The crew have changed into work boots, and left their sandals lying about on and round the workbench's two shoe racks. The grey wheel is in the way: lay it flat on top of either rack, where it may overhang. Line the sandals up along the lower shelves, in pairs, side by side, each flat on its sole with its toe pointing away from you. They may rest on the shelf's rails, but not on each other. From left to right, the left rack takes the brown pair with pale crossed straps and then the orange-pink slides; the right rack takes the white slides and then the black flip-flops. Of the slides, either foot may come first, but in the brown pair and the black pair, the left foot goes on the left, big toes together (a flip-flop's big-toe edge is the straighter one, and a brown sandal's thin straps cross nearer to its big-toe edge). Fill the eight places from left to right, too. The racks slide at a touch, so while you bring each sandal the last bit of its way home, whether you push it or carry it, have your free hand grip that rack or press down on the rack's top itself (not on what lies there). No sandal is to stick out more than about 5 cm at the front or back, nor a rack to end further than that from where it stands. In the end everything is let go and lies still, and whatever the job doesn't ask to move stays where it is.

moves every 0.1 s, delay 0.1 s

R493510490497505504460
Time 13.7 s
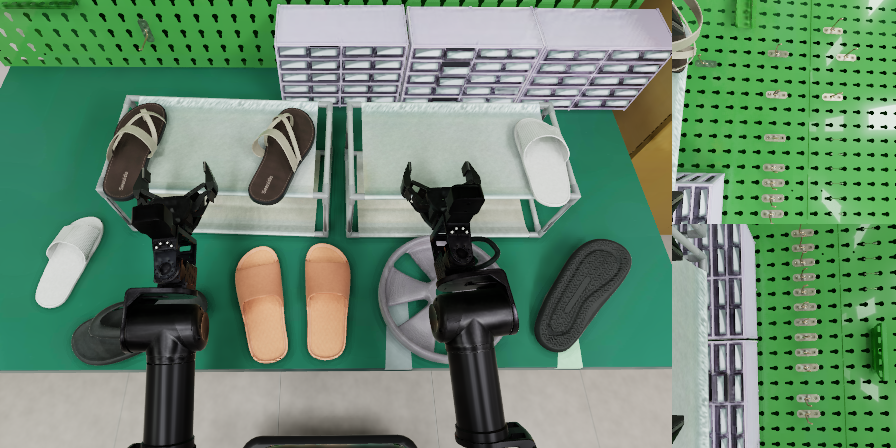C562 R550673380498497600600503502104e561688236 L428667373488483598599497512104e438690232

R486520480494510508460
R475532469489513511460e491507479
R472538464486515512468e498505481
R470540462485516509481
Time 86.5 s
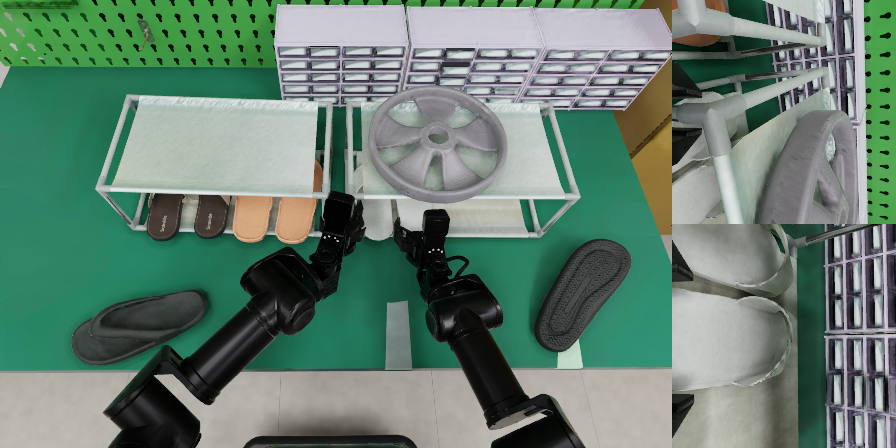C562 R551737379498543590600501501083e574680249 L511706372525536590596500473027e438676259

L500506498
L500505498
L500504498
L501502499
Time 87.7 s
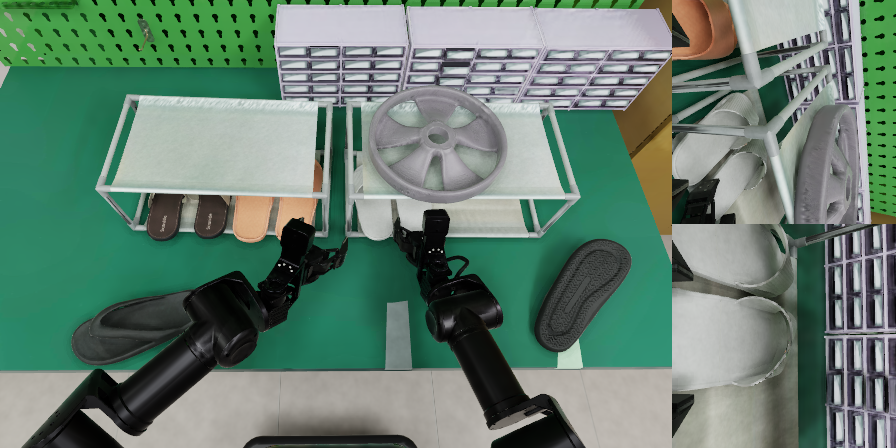C562 R551737379498543590600501501083e574680249 L492703352545537581587503450100e407673246

L431500479500517505500
L431502480499516506500
L431503480498516507500
L430503480497515508500
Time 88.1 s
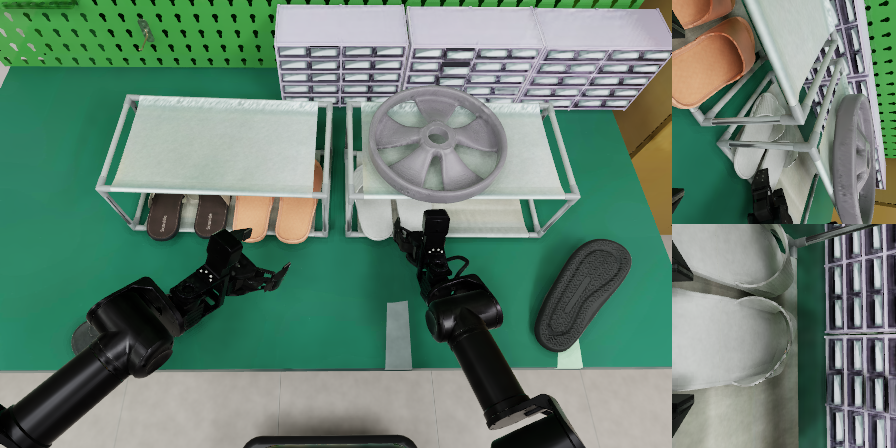C562 R551737379498543590600501501083e574680249 L466703342562542566570507429102e385657237

L429504480496514508500
L430503480496513507500
L429504480496513507500
L429504479496512508500
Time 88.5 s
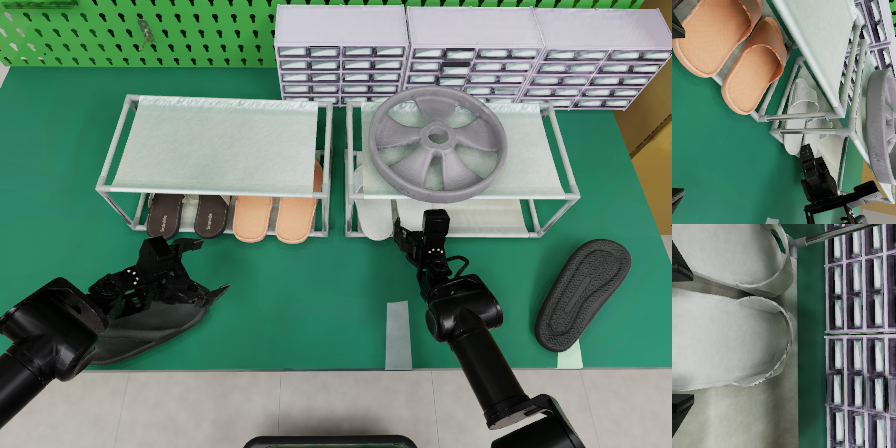C562 R551737379498543590600501501083e574680249 L440704332571551548552508415102e375643230

L429504479496512508500
L430504479496511507500e495488493
L430504479496510507500
L430504478495509507500
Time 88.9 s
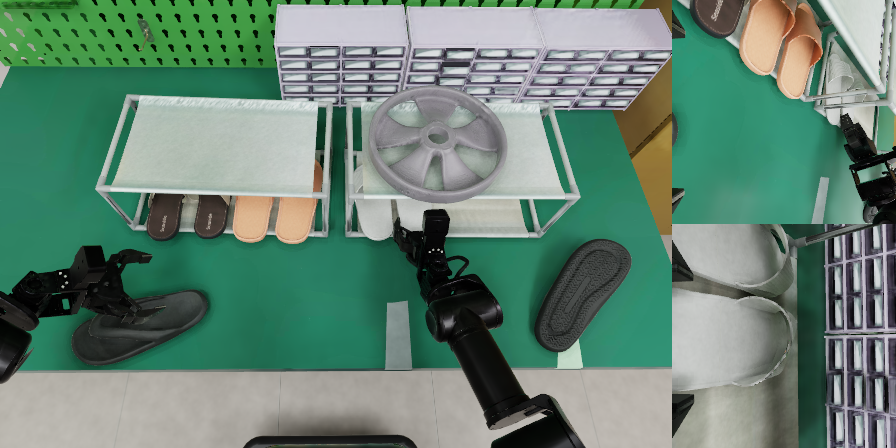C562 R551737379498543590600501501083e574680249 L413706322573561531535506406102e372637228

L430504478495509507500
L435506480496508507500
L442508482497507506500
L459514487498505504500
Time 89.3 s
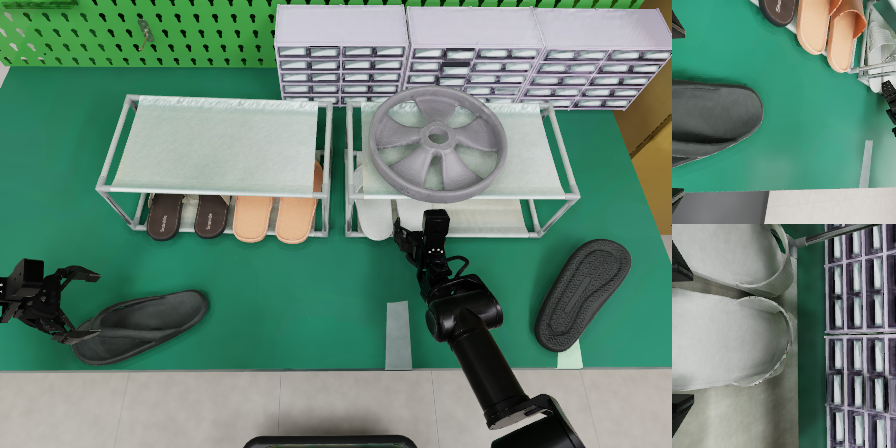C562 R551737379498543590600501501083e574680249 L387709311570570515520501402102e373639229

L472518493499503503500
L488511498
L496501502
L500497502
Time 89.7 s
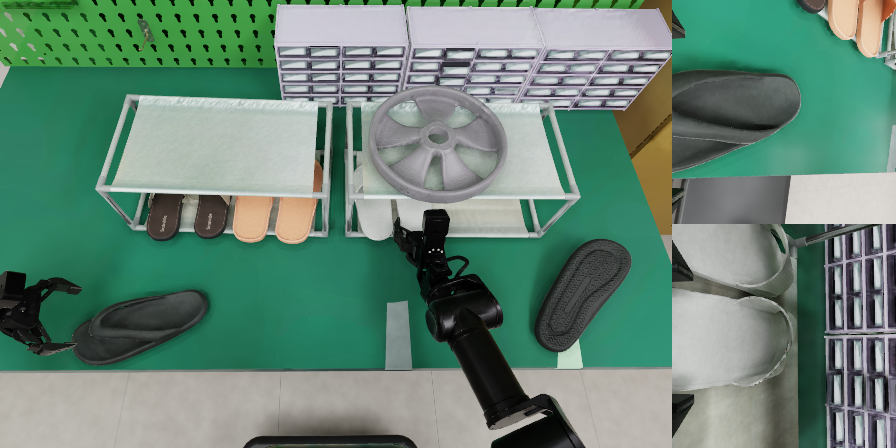C562 R551737379498543590600501501083e574680249 L381714309568572513518501402102e376644233

L500498501
L500498501
L499498501
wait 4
L507511501
L515523502500499500500
L521530502
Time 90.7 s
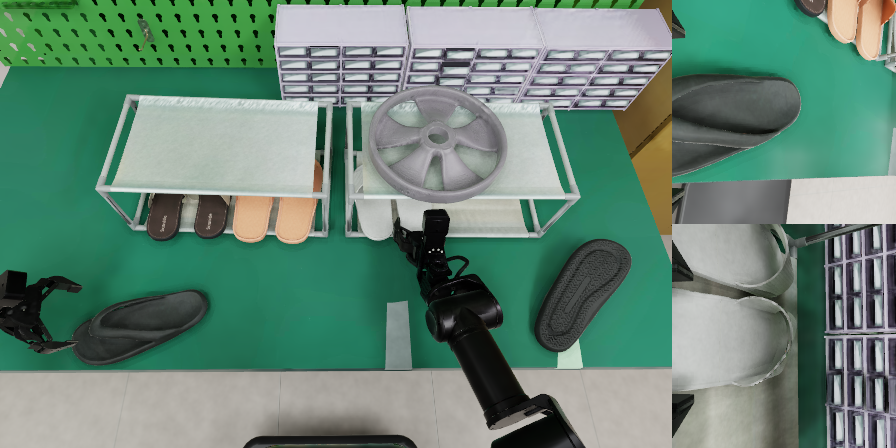C562 R551737379498543590600501501083e574680249 L382716310568572514518502402102e376645233

L521531500498499499500
L518529501
L516527501
L514524502
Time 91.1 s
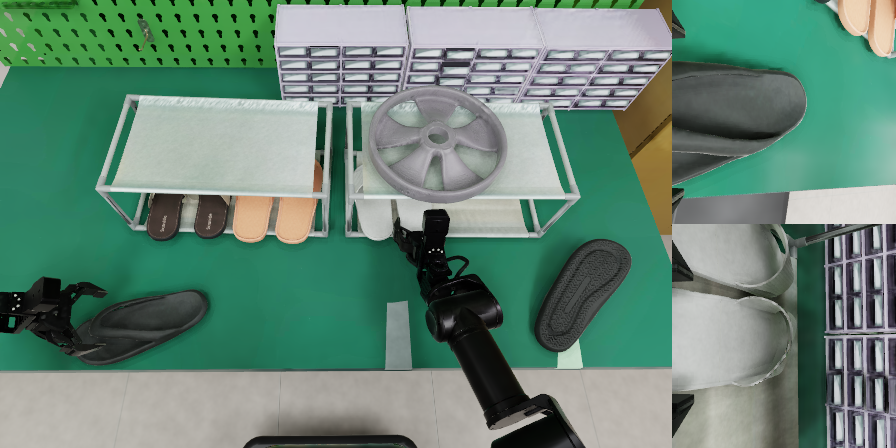C562 R551737379498543590600501501083e574680249 L389729311568572514520500402102e380651235

L513521502
L508512501500500500460
L504505500500500500460
L501501500500500500460
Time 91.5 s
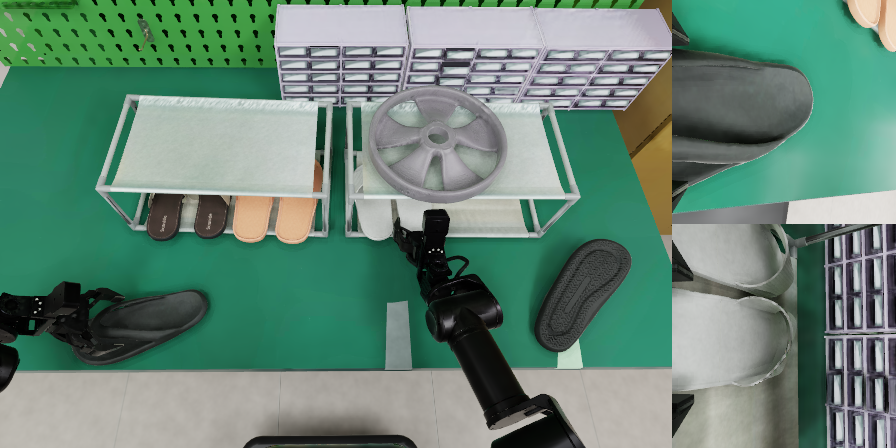C562 R551737379498543590600501501083e574680249 L392733312568572515520501402081e383655237

L501502499500500500460
L501502499500500500460
L501502498500500500460
L501501498
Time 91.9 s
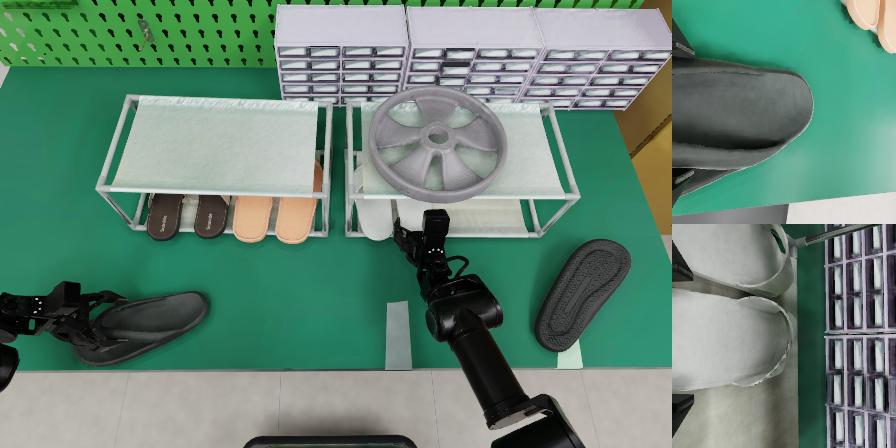C562 R551737379498543590600501501083e574680249 L392733312568571515520501402081e383655237

L501501499
hold
hold
R501490486 L501492499
R501481472 L501484499
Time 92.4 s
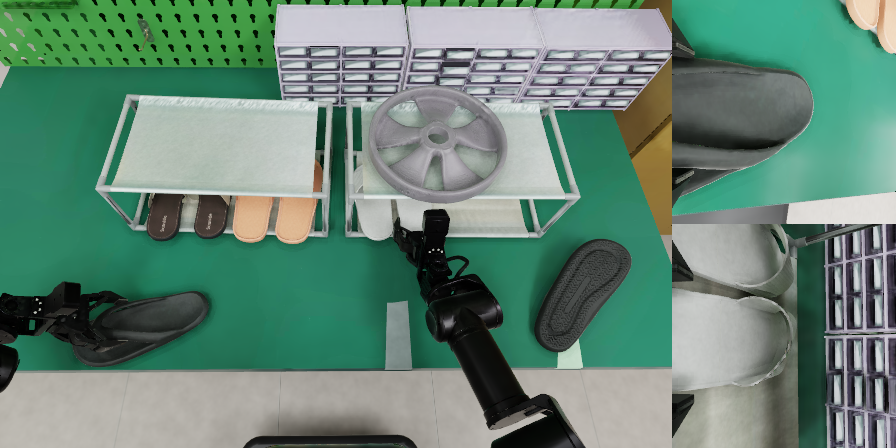C562 R551735377498543590600501501083e577681246 L393733311568572514520500402081e382653236

R495476460501490499521 L507475502500503500490
R485475454501481499521 L514472505501505500490
R480475451500473498516 L529473509501509500490
R473475449500467498505 L538476511501511500490
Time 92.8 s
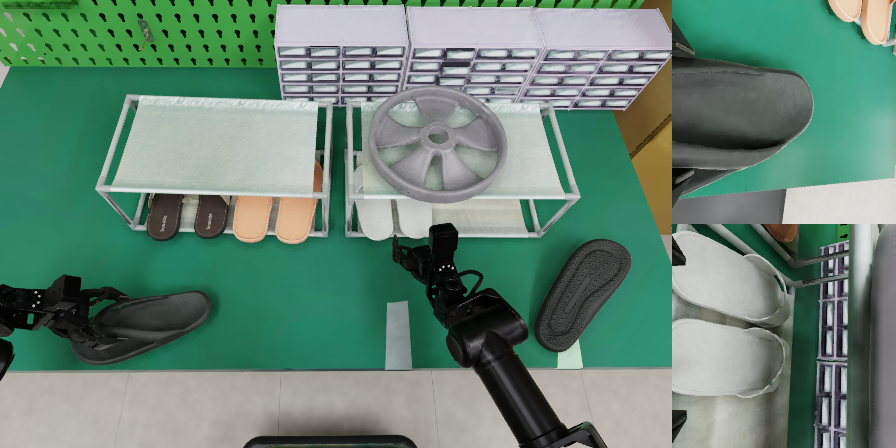C562 R545725360476542587597501526104e592679235 L398725312569572508513499401081e379649234

R474475450500465498500 L548480514502513499490
R473476451500465498500 L553484514502513498490
R473476453500465497500 L557487515502513498490
R471476453500464498500 L556488514502513499490
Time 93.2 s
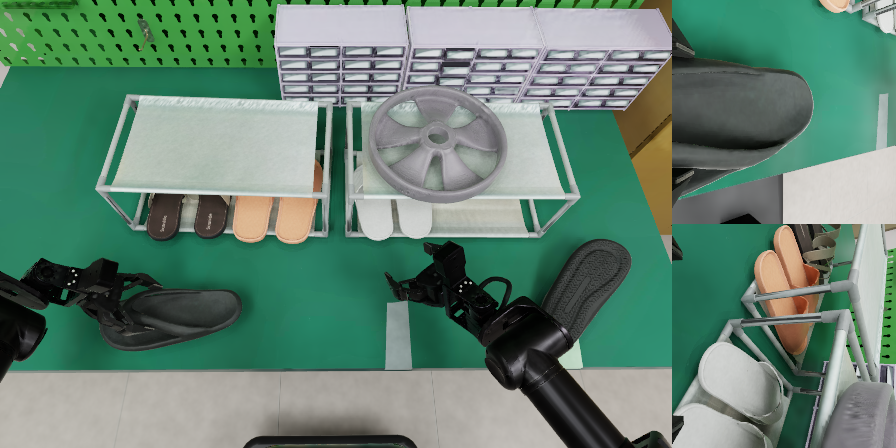C562 R533715339437544564571501570104e607670231 L418720316570572496495499400081e381650239

R470477457500465499500 L557489514502512499490
R469480460500466499500 L557490514502511499490
R470488471501473500500 L558491513501510499490
R474496482501481500500 L557490513501510499490
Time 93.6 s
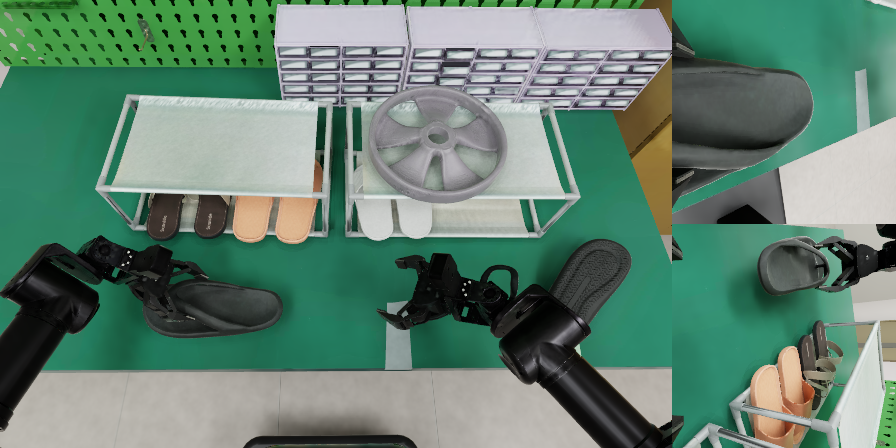C562 R520708322415544528531500595104e612664234 L440718320568572485480499402081e389655248

R484501491500491500500 L557490513501509499490
R494499499 L557491513502509499490e531512524
L557491512502508499490e533511524
L558490513501506498490
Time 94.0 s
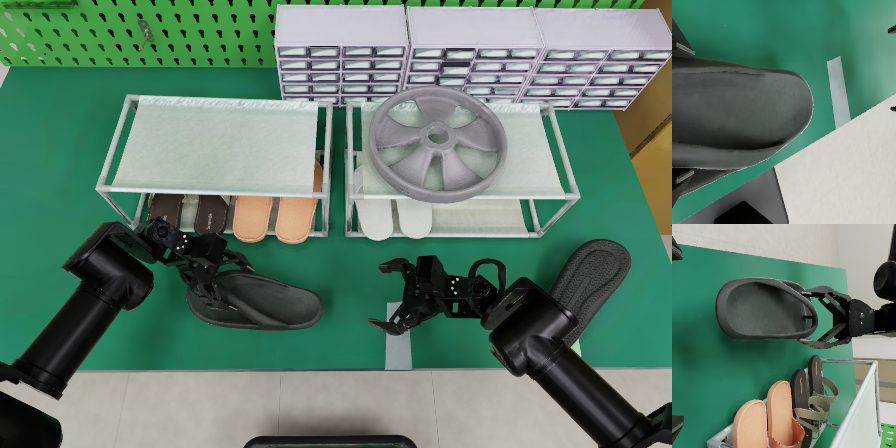C562 R516708320413544521523501597104e610665237 L462716324566572477467500405081e400659257

L551491512501506499490
L545493510501505499490
L534494508501503500490
L526494507501502500490
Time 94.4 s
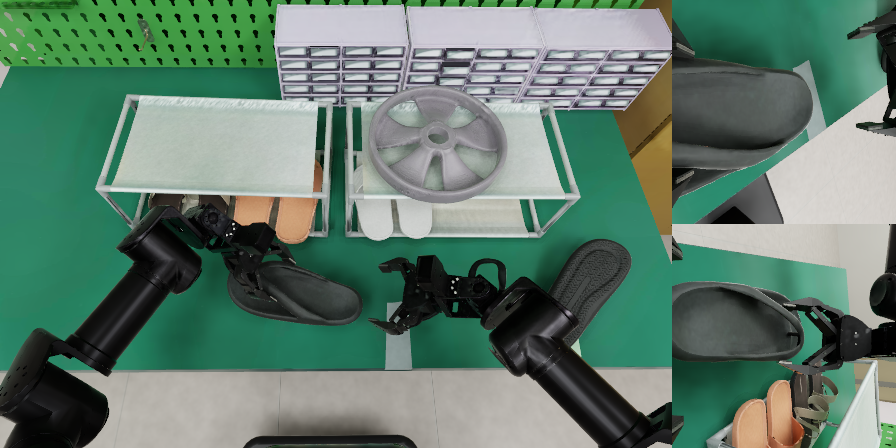C562 R516708320413544521524501597104e610664237 L480715327564572473461500408081e410661265

L514495505
L505496503
L500498503
L500498503
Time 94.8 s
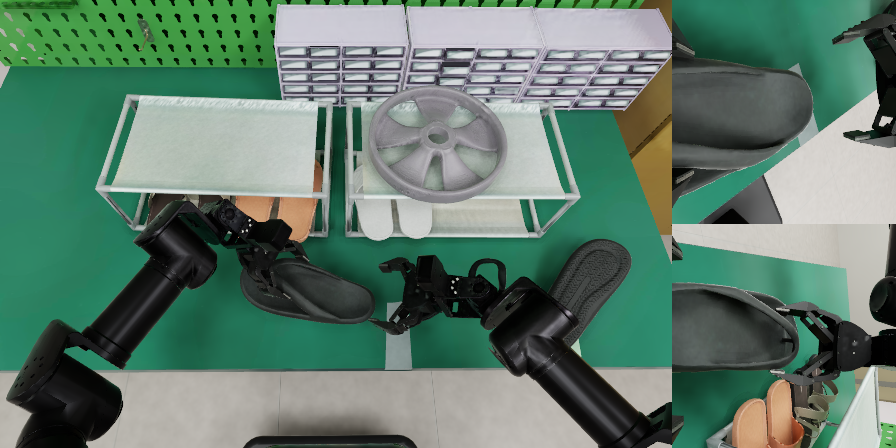C562 R516708320413544521524500597104e610664237 L484714328564572472460500408081e413661267

L500497503
L500497502
L500497502
L500498501
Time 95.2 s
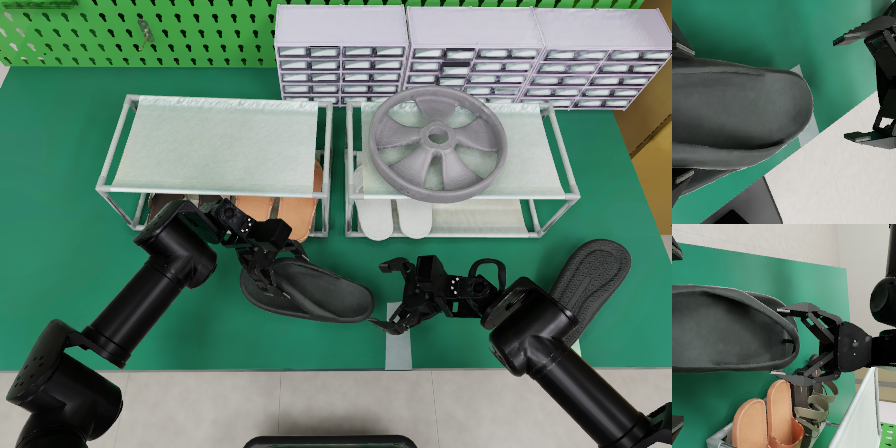C562 R516708320413544521524500597104e610664237 L484714329564572473460501408081e413661267

hold
hold
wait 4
R489511500
R477521501501501500500
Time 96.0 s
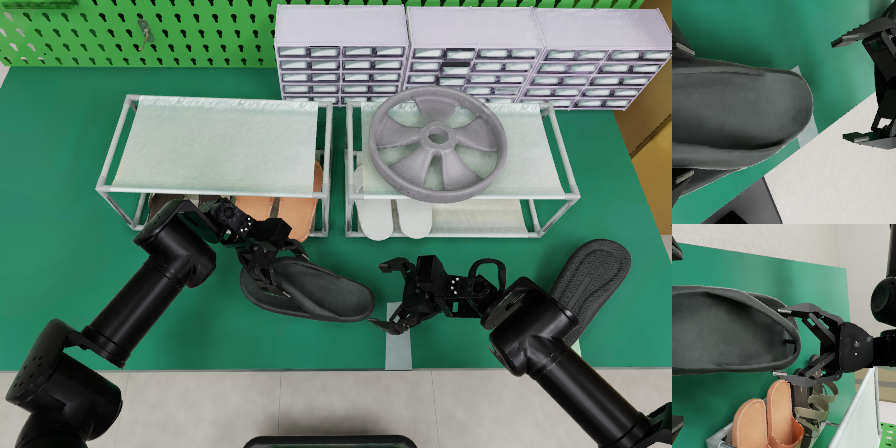C562 R515709321413544522524500597104e608666238 L484713329564572473460501408081e413661267

R469526500
R470526500500501501500
R474522502
R477519502
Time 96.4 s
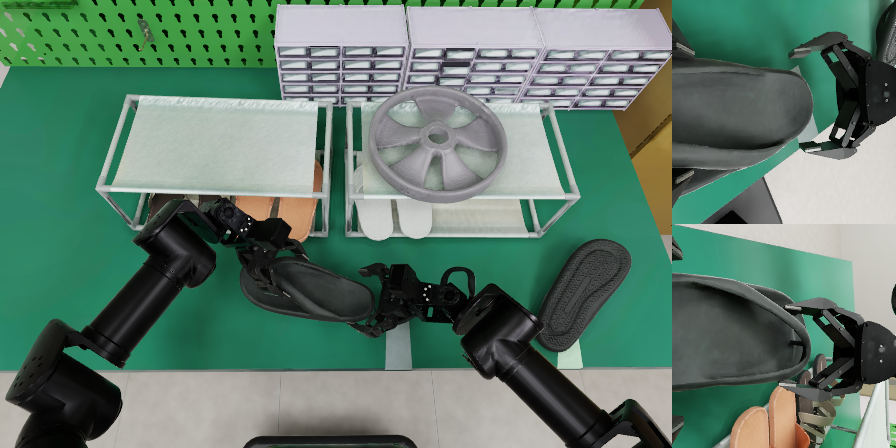C562 R504719321413544523526499597104e601672240 L484713329564572473460501408081e413661267

R487511502500500501460
R495503501500500501460
R500500501500500500460
R501500500500500500460
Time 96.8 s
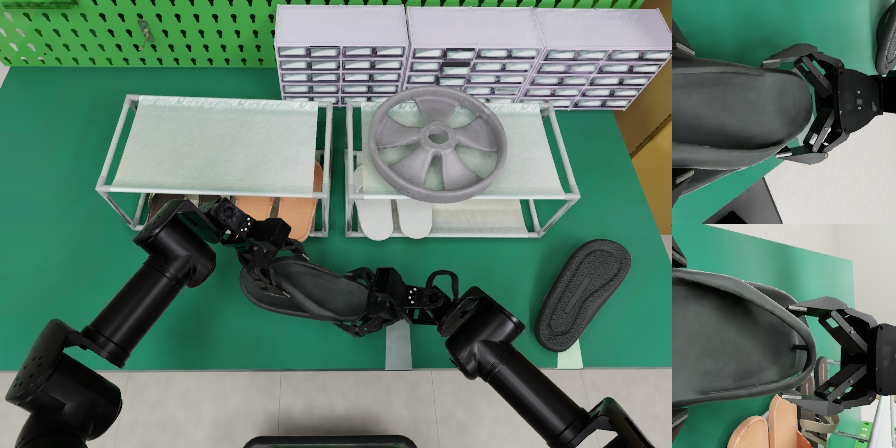C562 R501722322413543523525499597098e598674241 L484713329564572473460501408081e413661267

R501500500500500500460
hold
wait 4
L500500500499500500524
L500501500499500500524
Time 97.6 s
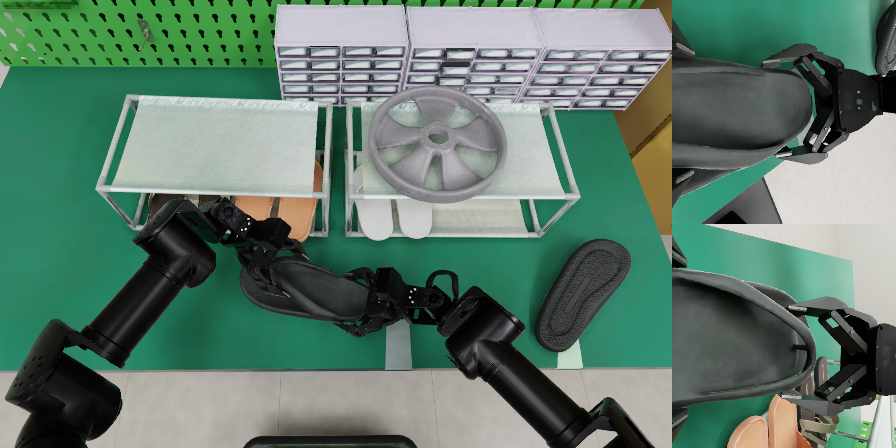C562 R501722322413543523525499597098e598674241 L484713329564571473460501408082e413661267

L500501500500500500521
L500500500500500500508
hold
hold
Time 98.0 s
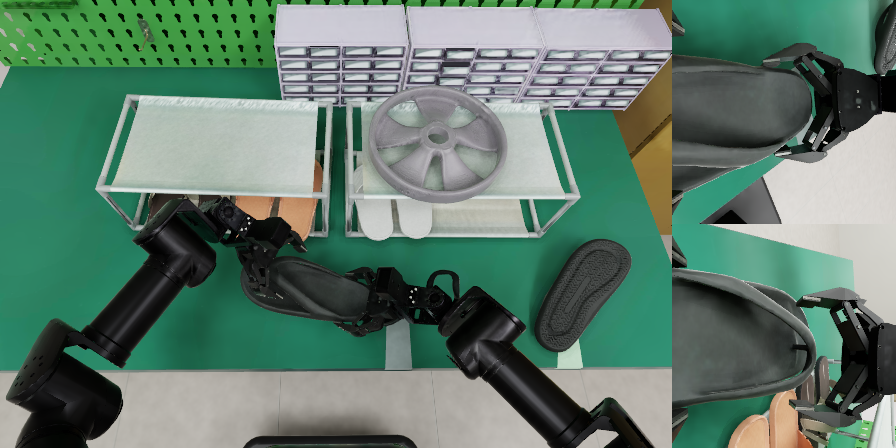C562 R501722322413543523525499597098e600673239 L484713329564571472460501408104e413660267

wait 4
R516501495499501500490 L489488505
R533501490499503500490 L477475510500501501500
R552505487499515499490 L477469518503495499460
R559507484499525499490 L484471520504490496460
R562511476498530499490 L498479520506481493460
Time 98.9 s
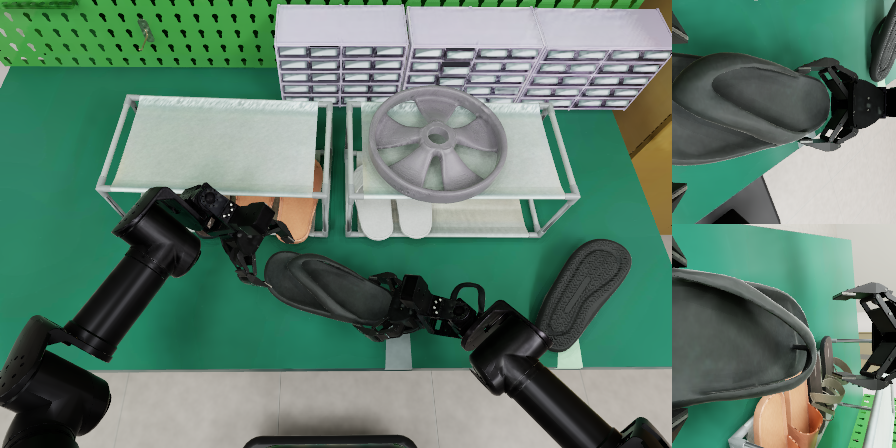C562 R515722320417543536540499592098e607670231 L477704333566571476464502407087e409658266

R561512476499533500490 L510486521508472490460
R559512476498534500490 L520492517507468488464
R558513476497535500490 L524496515506467487475
R557511479498535500490 L528499513505466488489
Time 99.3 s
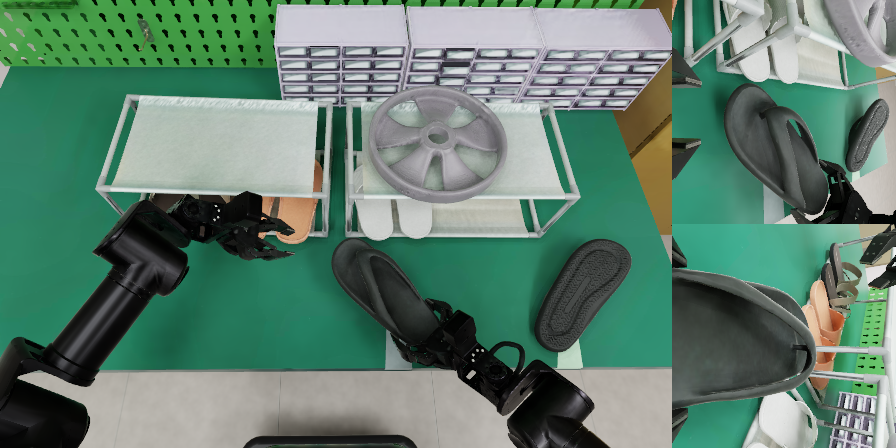C562 R544725314450543575583499556098e617663209 L483698345578559520513516402032e404664256

R557511480498536500490 L529501512504465488500
R556510485497535500490 L533502509503466487500
R552508490497534500490 L532503510502466487500
R541505502498526500490e484514483 L533505510500465487500
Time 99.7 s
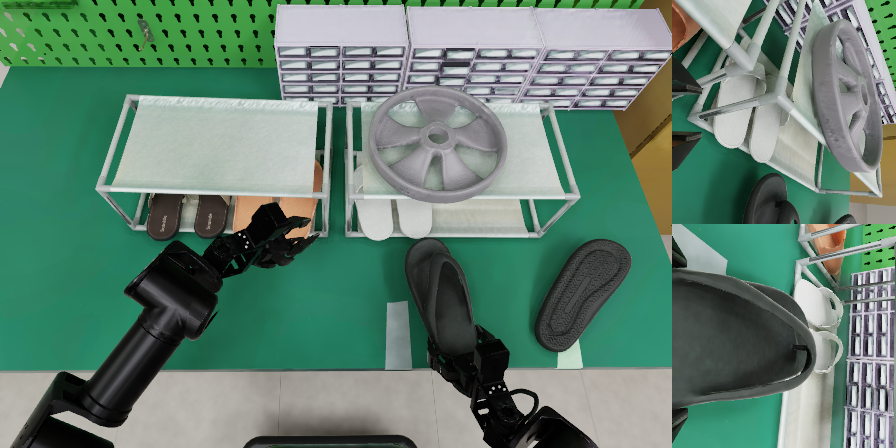C562 R568729309494546589600499507098e616662198 L493699352564544563563516424029e416677246

R529503510499518501490e484517493 L533506510499464488500
R517500509500510500490 L533509513498466489500e569520487
R506498505501503500490 L532511517497467489500e568508495
R501499502 L525515525498479493500
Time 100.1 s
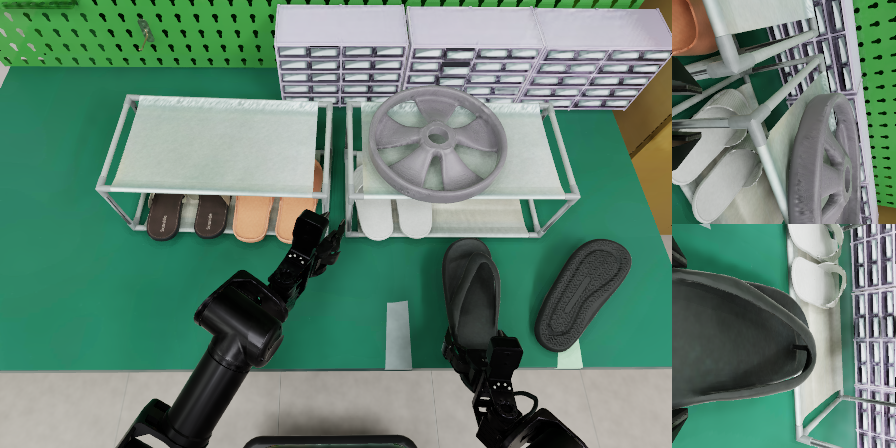C562 R575730311508547588600500491098e613666195 L504702360530537588594504467029e438686242

R500499502 L524515529498492496500
L510513531499497500500e506485532
L508508528
L503504516501500501471
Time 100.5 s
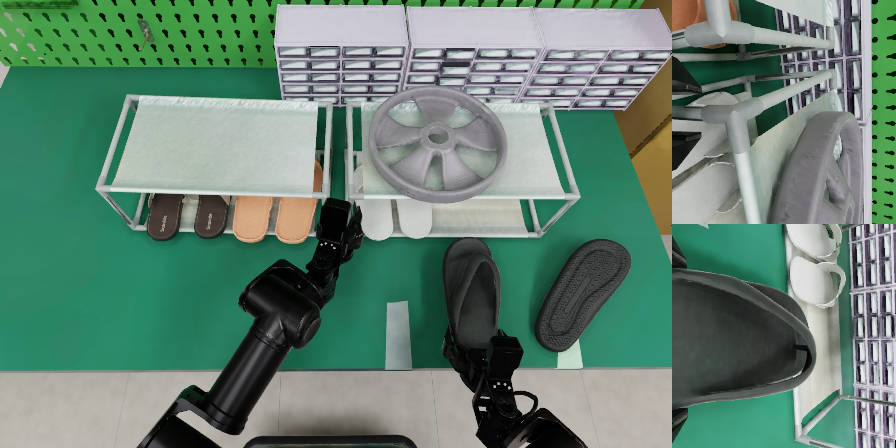C562 R575730311508547588600500491098e612666195 L511707371525538589596500473029e449684248

L501501506501500501471
L502498501501500500482
L501499501500500500489
L501499500500500500489
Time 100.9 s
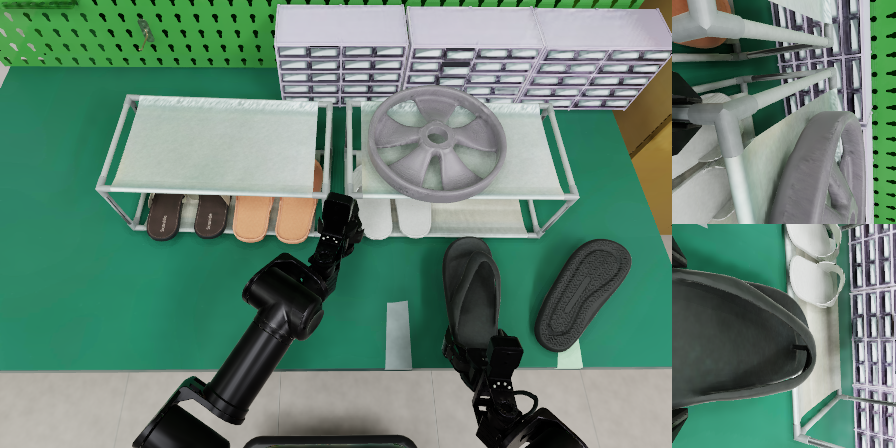C562 R575730311508547588600500491098e612667196 L511708372525538589596501473012e449682251

L501499500500500500489
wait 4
R500500517501500499490
R500501533502501498490
R502498549504501498490
R502498555504500499490
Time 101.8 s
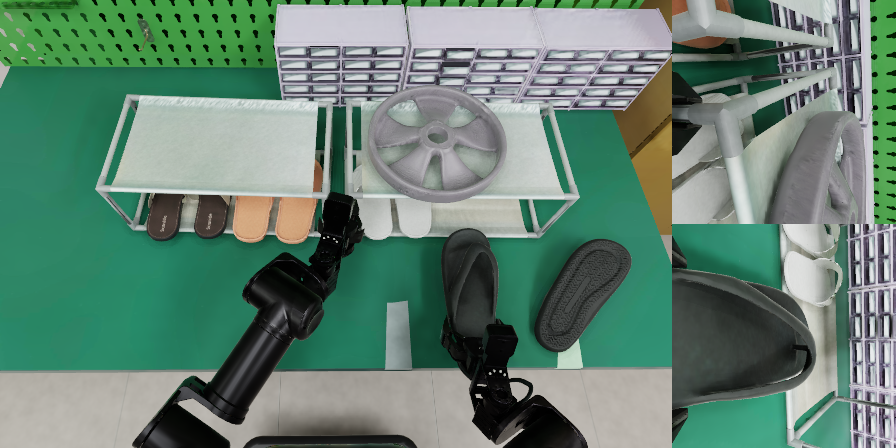C562 R575731322509545589600498491098e609671202 L511708372525538589596501473012e449682251

R504497558504500499490
R504497558504501499490
R504497558504501500490
R503498557504500500490
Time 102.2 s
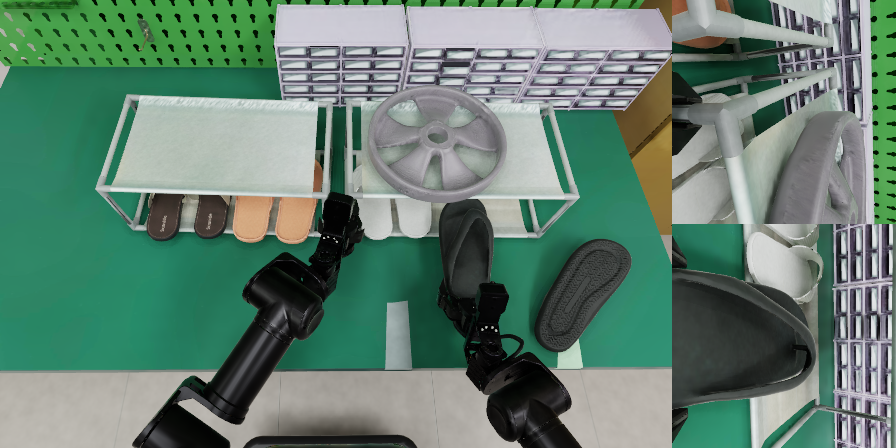C562 R576731343509540591600498491097e601678216 L511708372525538589596501473012e449682251

R504499557504500500490
R504500557503501500490
R504501555
R503503554
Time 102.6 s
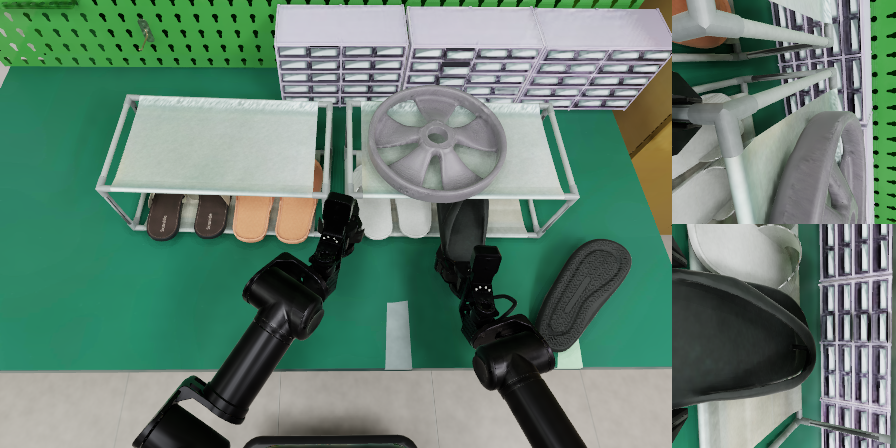C562 R577733365509537592600498491097e591680233 L511708372525538589596501473012e449682251

R503506545499500500490
R503507537
R503509527497501501490e479492532
R501511520494501501490
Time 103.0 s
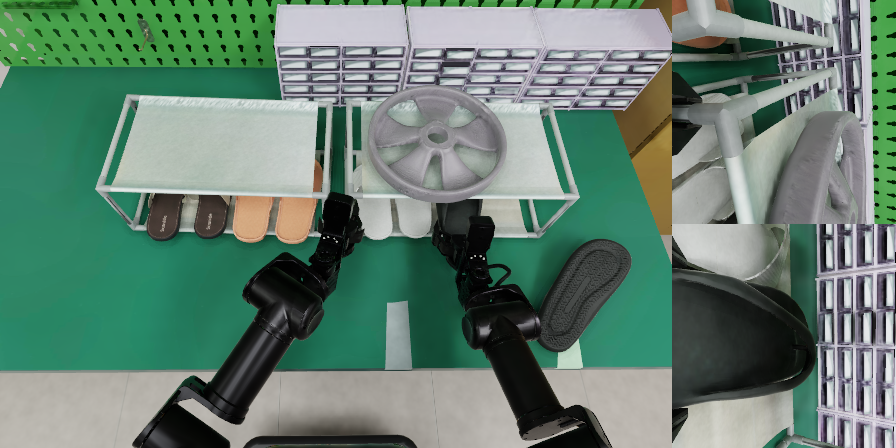C562 R577737379509540591600498491097e582678248 L511708372525538589596501473012e449682251

R501506511496501501514
R502500505499501500507
R501501500500500500507
hold
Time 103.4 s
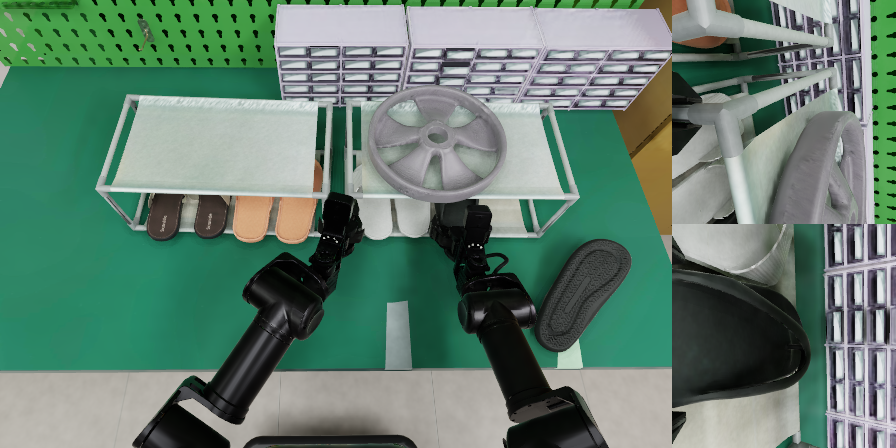C562 R578738382509543590600498491103e579677252 L511708372525538589596501473012e449682251

hold
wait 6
R499491486
R497482473
R502483463496495490500
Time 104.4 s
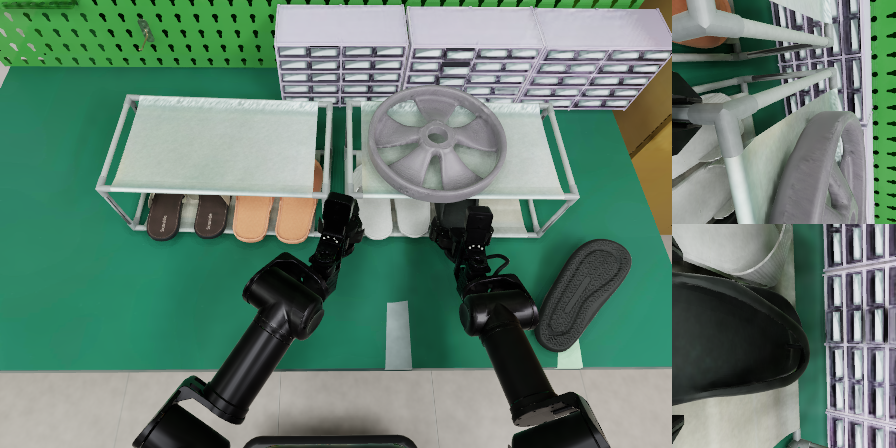C562 R577735378510543590600498490104e585677248 L511708372525538589596501473012e449682251

R506489459492490480500
R512491461489485472500
R514494463487483468500
R518493466487482467500
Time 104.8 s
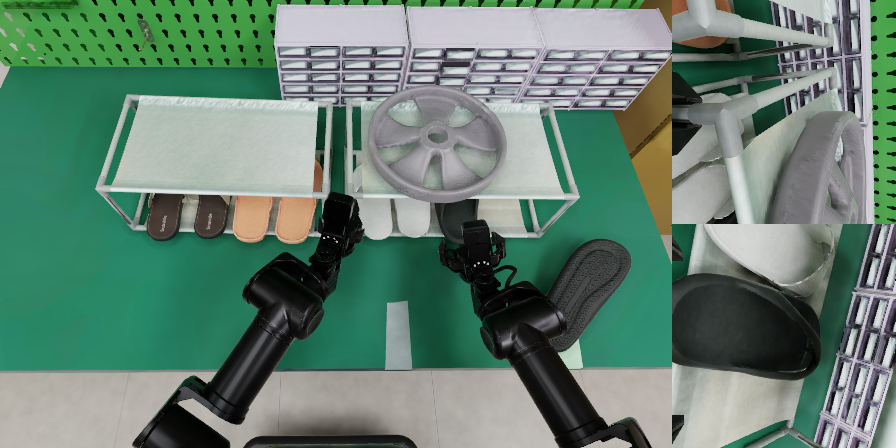C562 R583733362512553584592463511104e601672238 L511708372525538589596501473012e449682251

R518491468487482468500
R519489469487482468500
R519489469486481468500
R520488469486481468500
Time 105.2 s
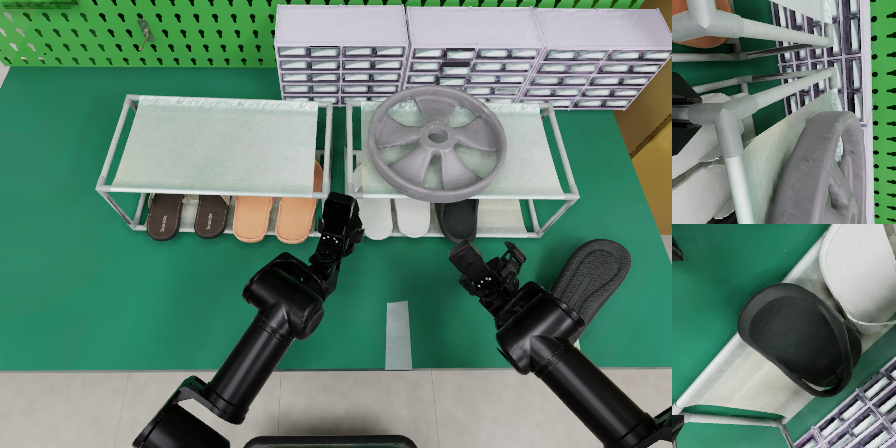C562 R591730348518562576560432542104e613660238 L511708372525538589596501473012e449682251

R521487469487481468500
R520487468487481468500
R521488467486481468500
R521487466486481468500
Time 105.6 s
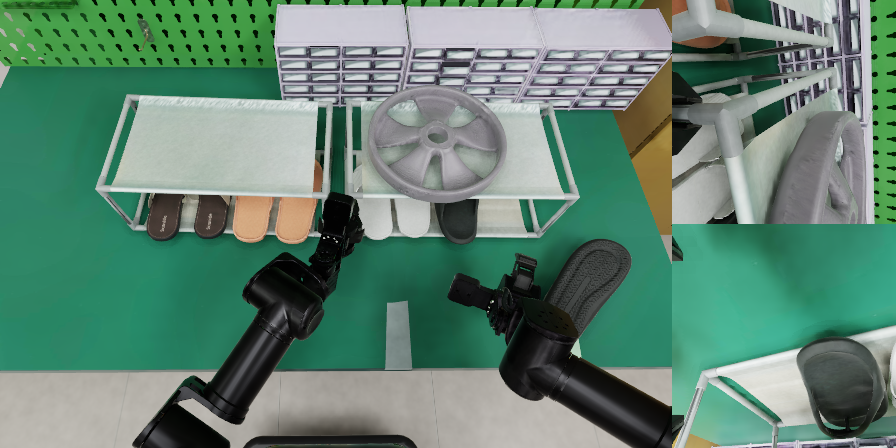C562 R601725335529565570510425566104e621648239 L511708372525538589596501473012e449682251

R523487464487482468500
R522488464488483469500
R521490465488483470500
R521491467488484471500
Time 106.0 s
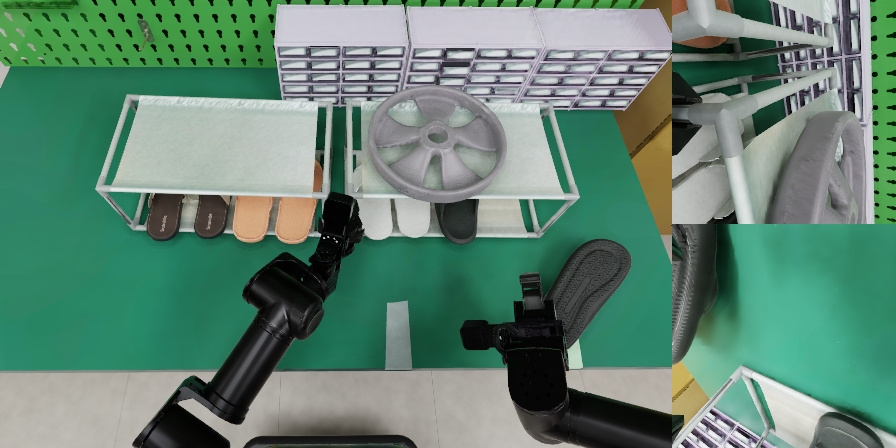C562 R610719322541560569461443573104e625638238 L511708372525538589596501473012e449682251

R521492467487485470500e510487482
R521495470488486469500e508493482
R522499471488487468500
R517505479490490474500
